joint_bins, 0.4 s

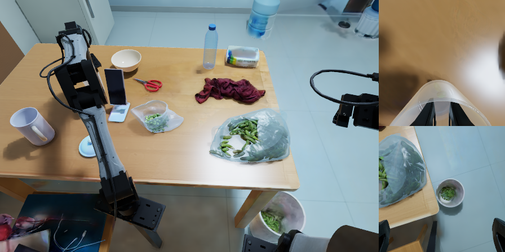R joints -13 77 99 -84 -5 -12, 274 -280 318, 47 -2 -88, 0 -100 2, 98. L joints 42 147 142 -62 -5 -18, 425 633 88, 23 33 -92, 87 -49 4, 16. Camera -124 -6 698, 57 19 -80, 32 -95 0

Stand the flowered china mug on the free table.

128 128 128 128 128 128 255 127 114 123 120 128 128 45
